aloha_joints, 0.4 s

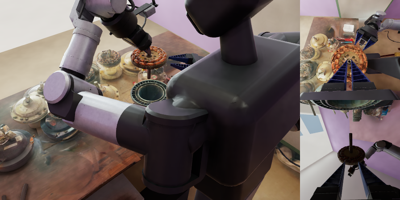R joints 16 -22 -12 -118 -133 58 -4, 325 -153 319, 60 77 20, -79 62 1, 43. L joints -83 32 -28 -90 89 93 109, 377 -83 370, -2 -63 -78, -100 2 1, 13. Camera -195 457 862, 53 -51 -68, -69 -72 0
[-1.443, 0.561, -0.482, -1.569, 1.550, 1.629, 1.906, 0.13, 0.275, -0.391, -0.218, -2.052, -2.313, 1.014, -0.067, 0.42]

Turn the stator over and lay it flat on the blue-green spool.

[-1.497, 0.604, -0.518, -1.550, 1.613, 1.587, 1.904, 0.00, 0.271, -0.389, -0.210, -2.055, -2.307, 1.006, -0.064, 0.42]
